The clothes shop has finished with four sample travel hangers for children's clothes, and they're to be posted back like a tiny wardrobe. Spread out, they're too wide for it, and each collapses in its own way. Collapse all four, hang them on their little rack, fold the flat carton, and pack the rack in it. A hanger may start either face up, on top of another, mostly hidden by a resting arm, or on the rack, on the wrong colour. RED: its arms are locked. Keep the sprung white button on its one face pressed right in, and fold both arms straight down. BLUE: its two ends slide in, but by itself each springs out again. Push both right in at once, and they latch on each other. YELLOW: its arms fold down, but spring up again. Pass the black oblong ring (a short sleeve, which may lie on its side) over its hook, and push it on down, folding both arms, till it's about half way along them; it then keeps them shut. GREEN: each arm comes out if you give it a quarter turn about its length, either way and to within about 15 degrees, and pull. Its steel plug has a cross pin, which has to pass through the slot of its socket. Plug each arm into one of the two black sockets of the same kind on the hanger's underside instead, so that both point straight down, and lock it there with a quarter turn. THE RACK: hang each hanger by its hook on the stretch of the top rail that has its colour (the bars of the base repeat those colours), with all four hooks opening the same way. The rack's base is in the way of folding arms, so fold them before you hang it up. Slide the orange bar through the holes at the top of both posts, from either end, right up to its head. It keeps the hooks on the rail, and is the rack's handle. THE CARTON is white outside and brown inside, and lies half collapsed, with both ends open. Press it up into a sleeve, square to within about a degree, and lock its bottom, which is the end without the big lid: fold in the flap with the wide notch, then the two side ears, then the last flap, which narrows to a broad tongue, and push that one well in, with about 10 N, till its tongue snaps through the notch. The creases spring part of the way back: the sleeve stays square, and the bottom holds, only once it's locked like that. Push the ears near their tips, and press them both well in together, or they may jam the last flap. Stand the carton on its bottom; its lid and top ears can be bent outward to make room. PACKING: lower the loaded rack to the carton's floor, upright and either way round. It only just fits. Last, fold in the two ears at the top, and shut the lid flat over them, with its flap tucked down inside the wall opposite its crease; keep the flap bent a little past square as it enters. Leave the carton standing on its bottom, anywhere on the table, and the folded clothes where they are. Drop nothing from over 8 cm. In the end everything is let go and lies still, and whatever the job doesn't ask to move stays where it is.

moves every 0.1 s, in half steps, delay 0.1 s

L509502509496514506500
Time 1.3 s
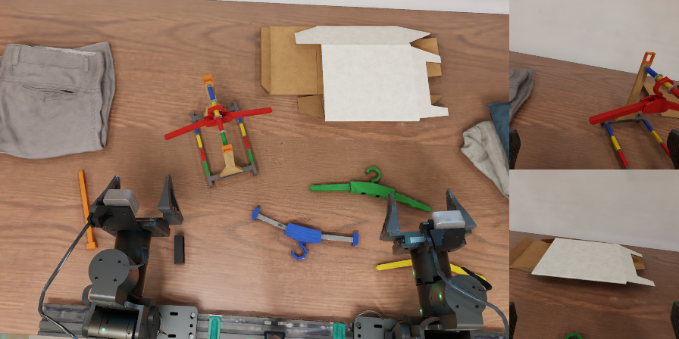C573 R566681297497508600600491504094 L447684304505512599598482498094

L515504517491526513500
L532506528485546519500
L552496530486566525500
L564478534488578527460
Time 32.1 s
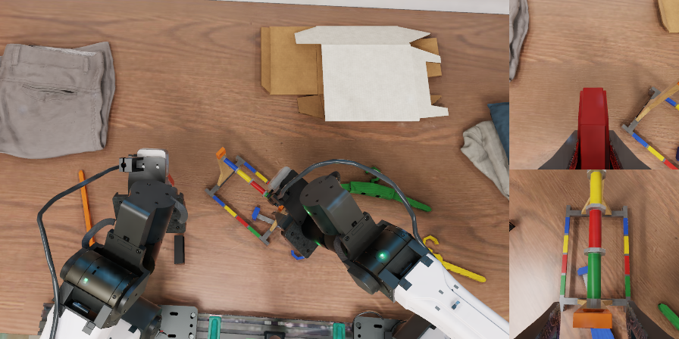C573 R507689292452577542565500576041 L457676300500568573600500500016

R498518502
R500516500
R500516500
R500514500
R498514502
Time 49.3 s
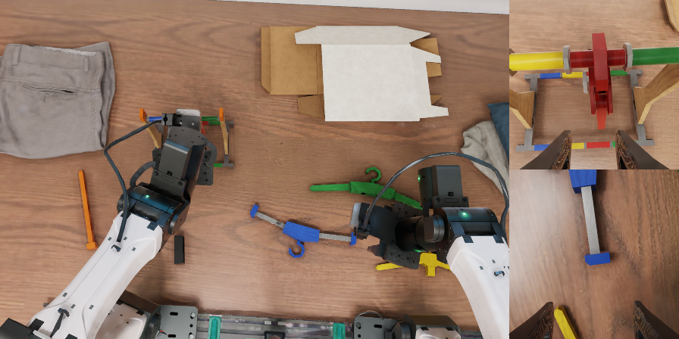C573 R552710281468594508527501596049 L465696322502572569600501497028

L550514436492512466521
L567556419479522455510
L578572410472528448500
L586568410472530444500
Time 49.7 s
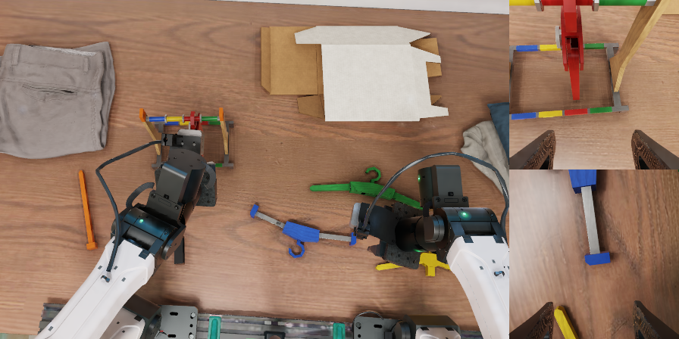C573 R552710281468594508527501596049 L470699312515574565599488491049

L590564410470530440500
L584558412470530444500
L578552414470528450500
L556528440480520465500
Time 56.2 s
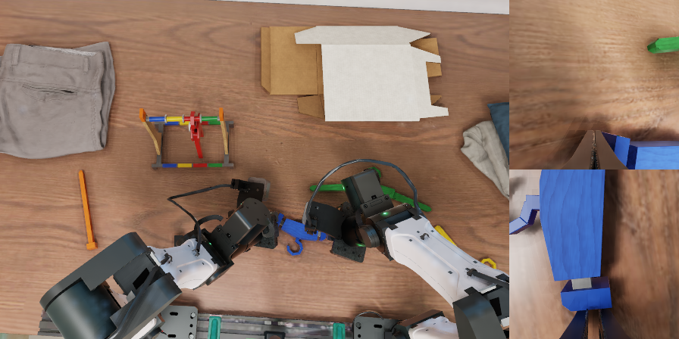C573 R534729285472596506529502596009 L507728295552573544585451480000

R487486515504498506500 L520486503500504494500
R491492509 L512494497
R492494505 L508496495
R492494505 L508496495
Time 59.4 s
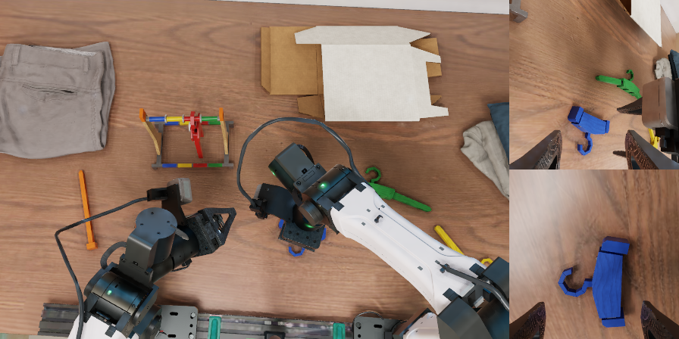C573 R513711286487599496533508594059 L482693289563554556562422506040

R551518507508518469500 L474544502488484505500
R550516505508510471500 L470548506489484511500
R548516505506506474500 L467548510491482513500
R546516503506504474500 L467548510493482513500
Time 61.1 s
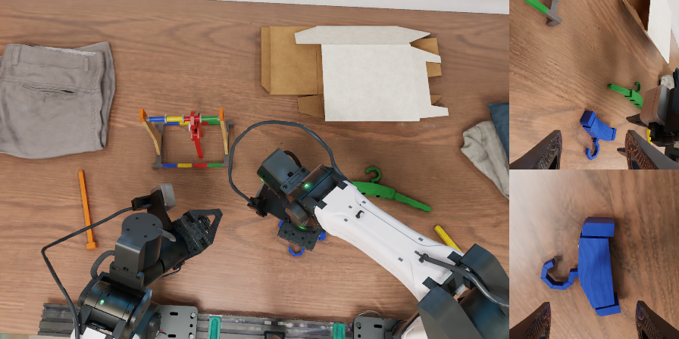C573 R518715287502600499541500591049 L477698289558557558560422516040

R482538505
R488528505
R490526505
R494530504
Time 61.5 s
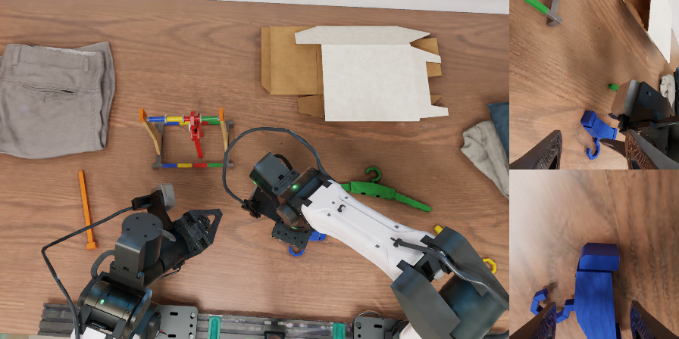C573 R515722288502600499540500592046 L477698289558557558561422515040

R496520500
R496516502
R494514504
R494518504
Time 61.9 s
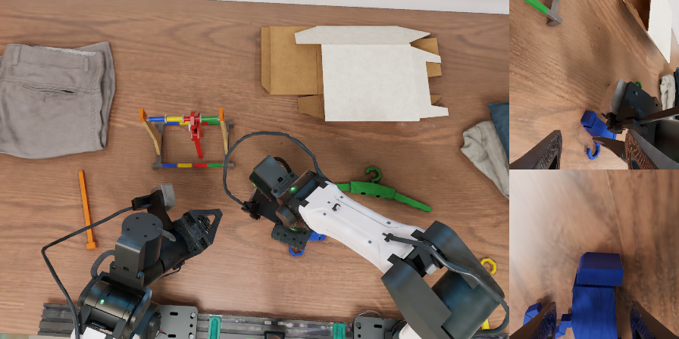C573 R515726288502600499540500592046 L477698289558557558561422515040

R496520502
R496518502
R496514502
R494508502
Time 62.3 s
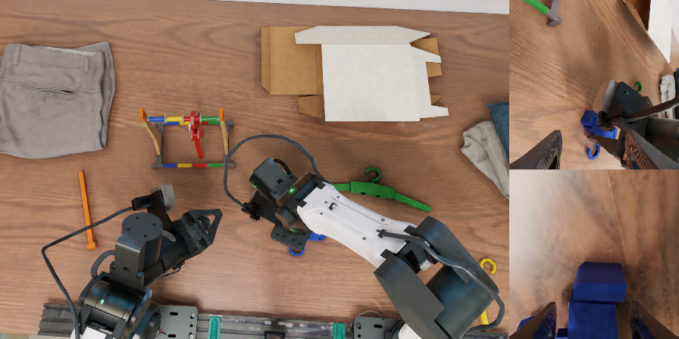C573 R515729288503600498540500592046 L477698289558557558561422515040

R494504502
R494502504
R494502504
R494502504
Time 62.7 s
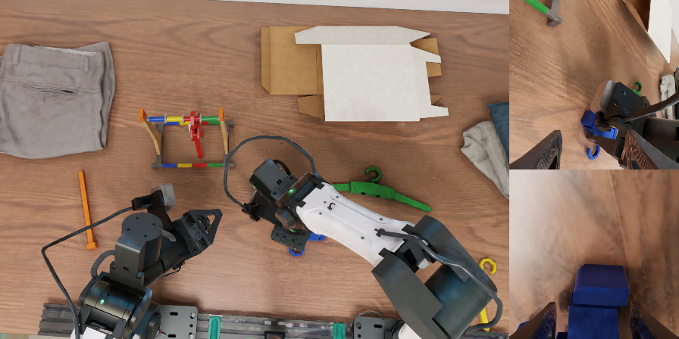C573 R515729288503600498540500592046 L477698289558557558561422515040

R496502502
hold
hold
hold
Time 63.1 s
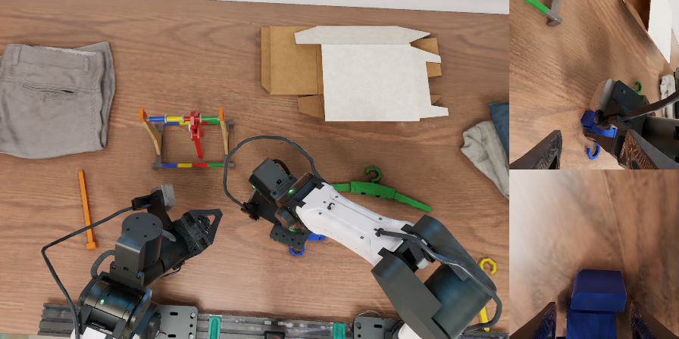C573 R515729289502600499540500592046 L477698289558557558561422515040

R500500500500498500466
R500500500500498500466
R500500500500498500484
R500498500500498500484
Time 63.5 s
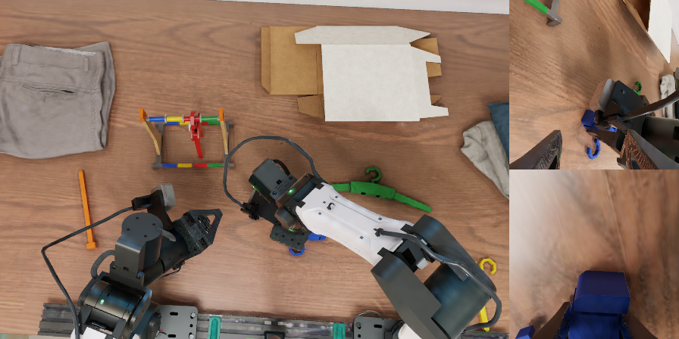C573 R515729289502600499540500592029 L477698289558557558561422515040

R500500500500500500484
R498466502 L521472541
R498434502498504502490 L542446579496498500500
R484420525493526511490 L535452568
R460412557492548523490 L518474533
R451420570486566529490 L504490506
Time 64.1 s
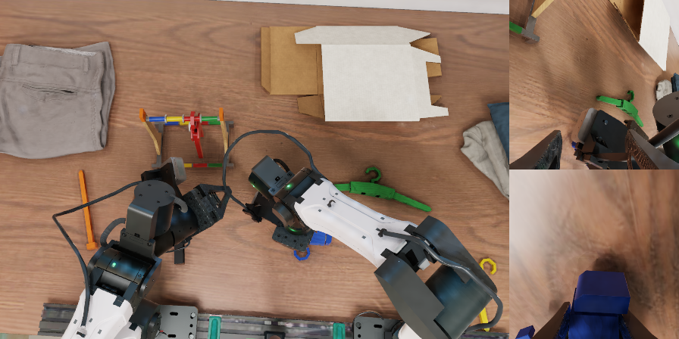C573 R516724287505600492544504590029 L481693298558560556562424518040

R458438565478576528490 L504490504
R464454555472578526490 L504490504
R461454551468580526490 L504490504
R460448553468582528490 L502492502
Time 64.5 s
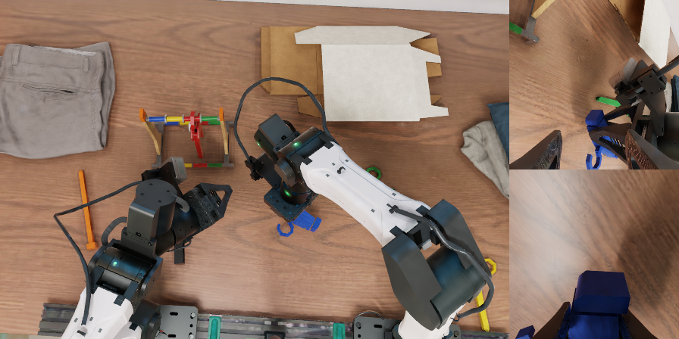C573 R511716297491598484571517568029 L482693298558560556561423519040

R458446557470582528490 L502494502
R460446555468582528490 L500496502
R460446555466582528490
R462444555466582528490
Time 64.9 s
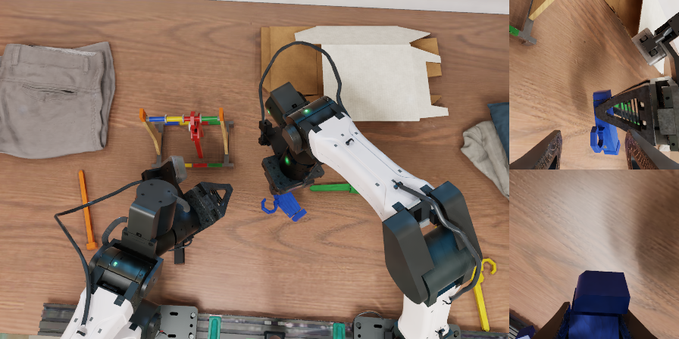C573 R507711306473594478589533532029 L482692299557559557561423518040

R462442555464582527490
R464442553464580527490
R466442553466578526490
R471446548468568524490
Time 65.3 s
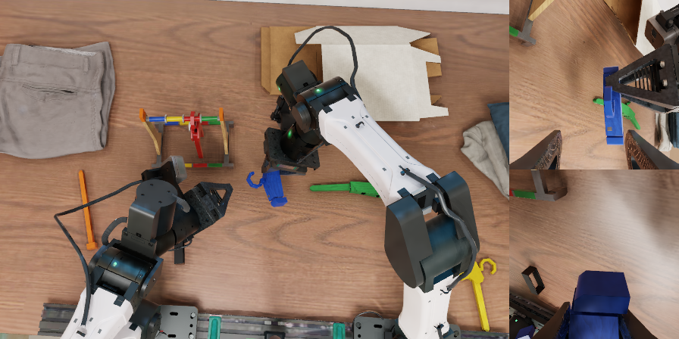C573 R502706313456587478590543490029 L482692299557559557561423518040

R473448548471562522490
R480458535481542517490
R488468523487526513490
R491472517495514510490
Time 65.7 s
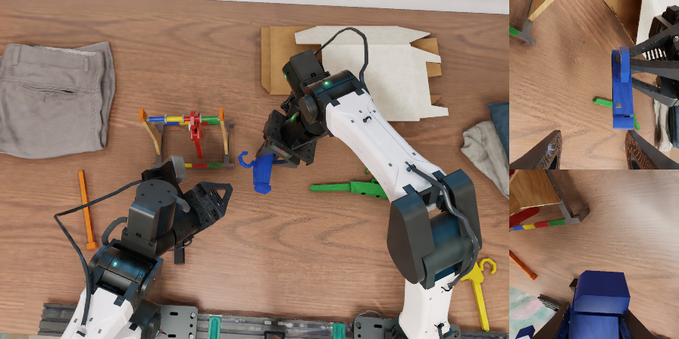C573 R499702318445582481581545462029 L482692299557559557561423518040

R493474517499508510490
R495474518501506510490
R495476518501504510490
R497480514503504508490
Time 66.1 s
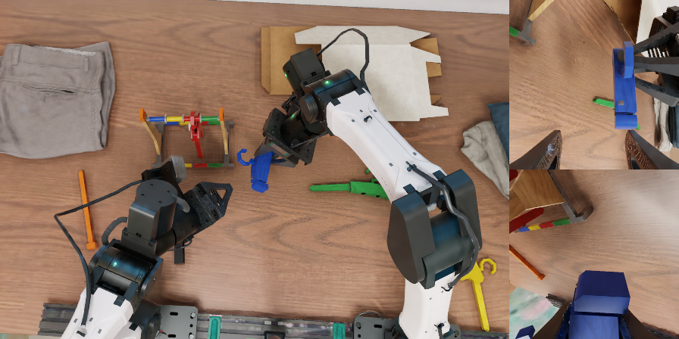C573 R499701319443580482578546458029 L482692299557559557561423518040

R498488506
R498494502
R500496500
hold
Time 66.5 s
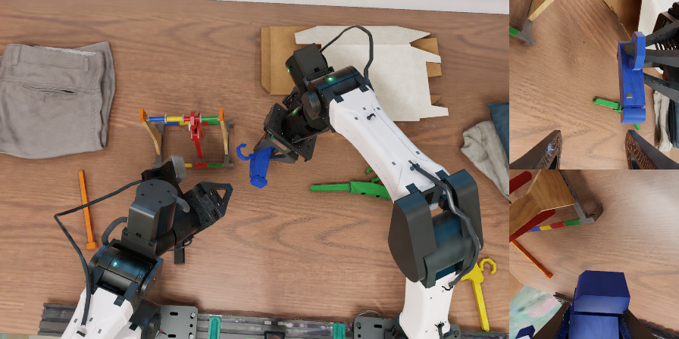C573 R498700320441579483577548457029 L482692299557559557561423518040

hold
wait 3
L525486508502504498511
L547474517502506494511
L556478524500504494505
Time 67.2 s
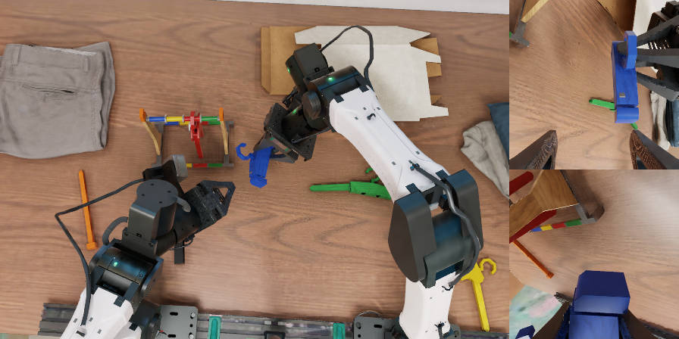C573 R498699320441579483576548457029 L484689300559556557560421515048

L550500525494500494500
L540520527492498499500
L534532528494496500500
L521528519494496500500
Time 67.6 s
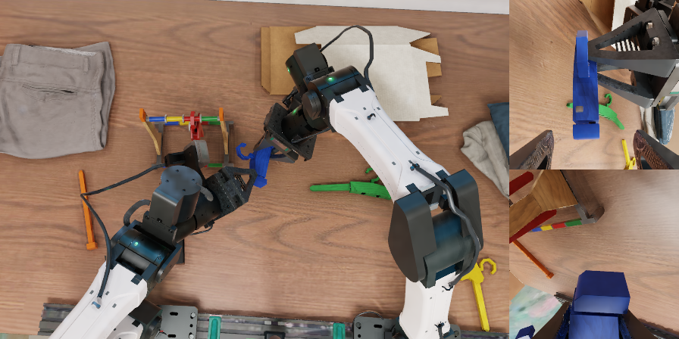C573 R498699320441579483576548457029 L493688305563554556558420512051

L517530513494496502500
L515528513494498502500
L517530513494498502500
L515528511494498502500
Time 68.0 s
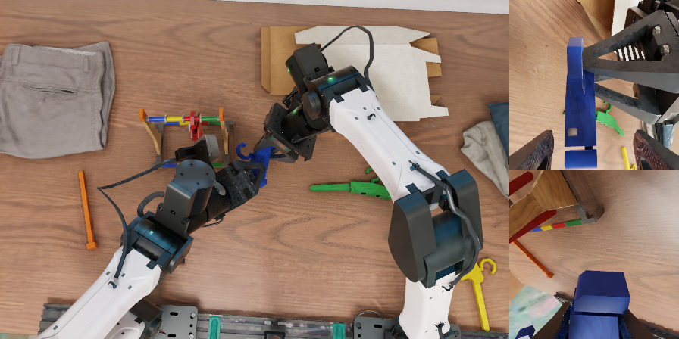C573 R498699320441579483576548457029 L496691308562554556558420513051

L510520505
L508518505
L509516507
L511518507
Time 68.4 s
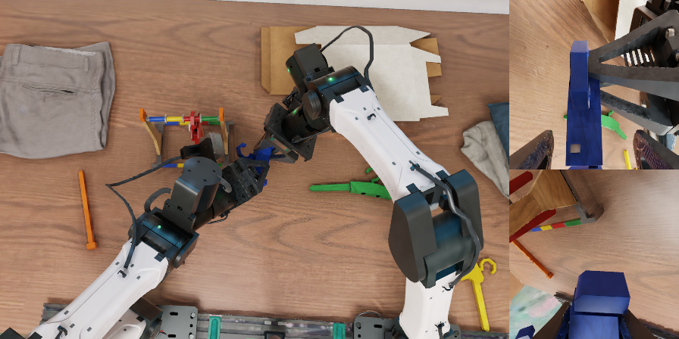C573 R498699320441579483576548457029 L498693310562555556558420514051

L513520507
L512518505
L508516503
L504512500
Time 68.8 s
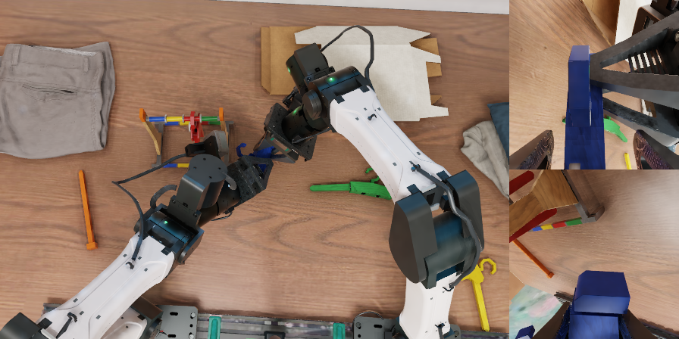C573 R498699320441579483576548457029 L500694311562555556558420514051

L502510500
L502508500
L502510498
L502510498
L502508498
L500506500
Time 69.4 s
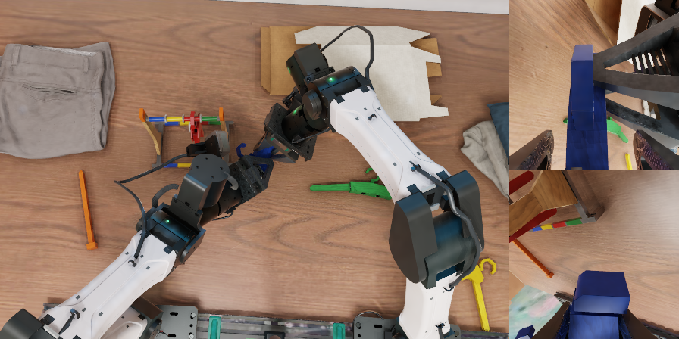C573 R498699320441579483576548457029 L500695311562556556558420515051

hold
hold
hold
hold
L500500500500500500460
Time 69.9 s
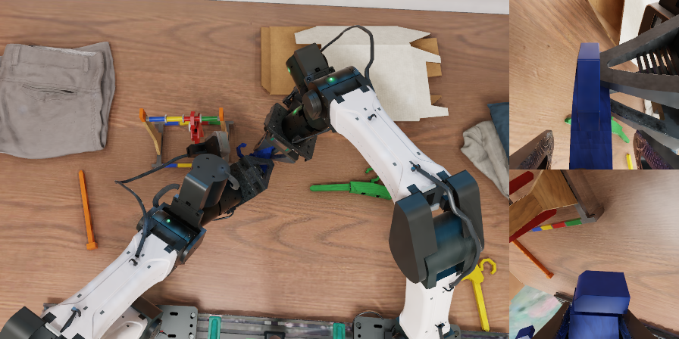C573 R498699320441579483576548457029 L500696311561556556559420515051

L500500500500500500460
L500500500500500500470
L500500500500500500480
L500500500500500500480
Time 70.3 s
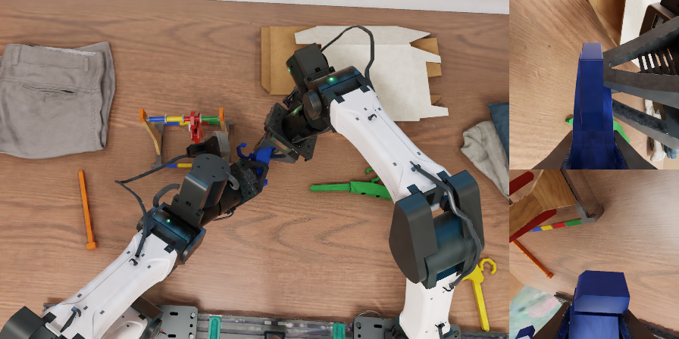C573 R499699320441579483576548457029 L500696311561556556559421516020

L500500500500500500480
R500500500498500500516
R500500500498500500516
R498500500500500500512
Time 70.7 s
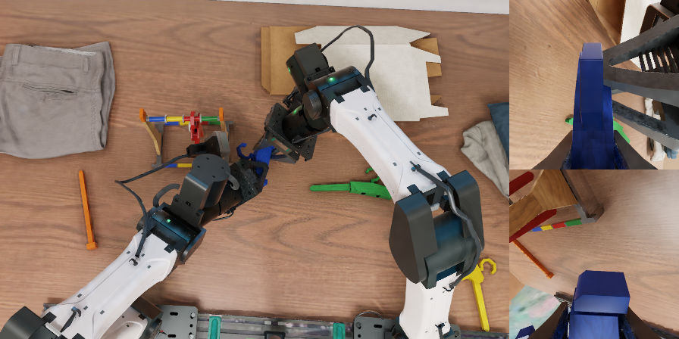C573 R499699320441579483576548457037 L500696311561556556559421516020

hold
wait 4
R516476505
R535452510
R548430521
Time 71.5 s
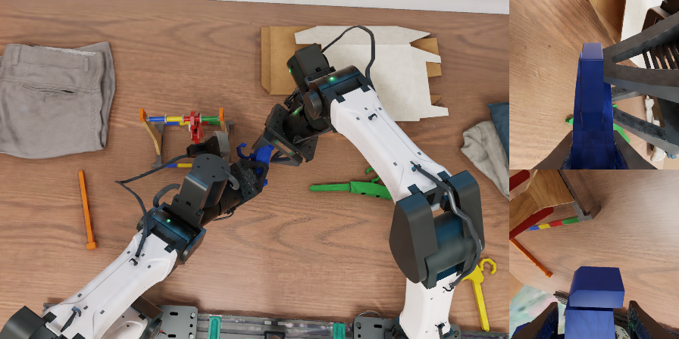C573 R500698319442579481577546455043 L500696311561556555559421516020

R550420531510498505500
R567408509532496500500 L471500480507500516490
R583398486554494494500 L441500462512498531490
R604388463565494487500 L415496456523498545490
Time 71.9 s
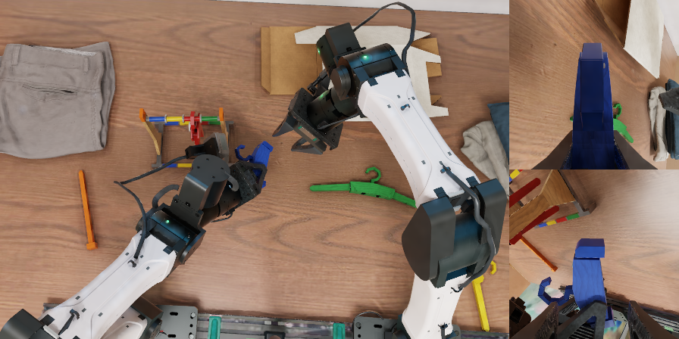C573 R510686321442580486576547455043 L498696309559559555561423517020

R612390462571496481500 L399502463530500554490
R616408464567498477500 L384520476529500566490
R616422466562498474500 L375524489529498574490
R618426468562498474500 L366522499531498578490
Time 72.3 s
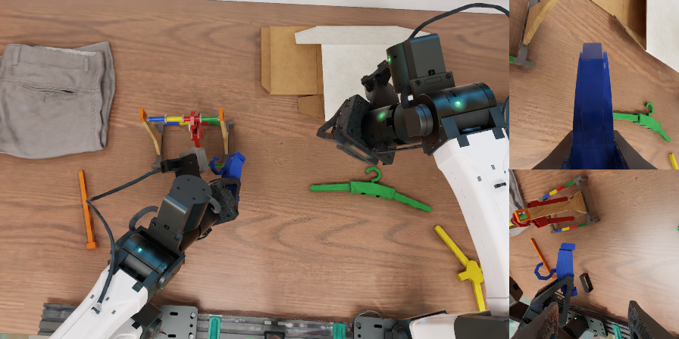C573 R528664314446582519578557474043 L484693303544564563578438508020

R616422468564498471500 L362524502532498582490
R614418466564496471500 L370524511528500580490
R612416466562496472500 L381528520523500577490
R596430471554494474500 L390530532517500573490
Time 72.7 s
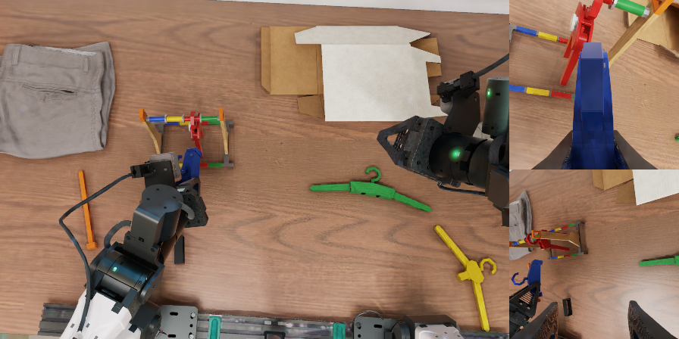C573 R548647307456574550583555491043 L465693305520563575594467503020

R574444475545490477500 L398528539515502569490
R537472487525486486500 L429526523508504552490
R508492497512484493500 L460536501497506536490
R494502504504486498500 L481536489491506521490
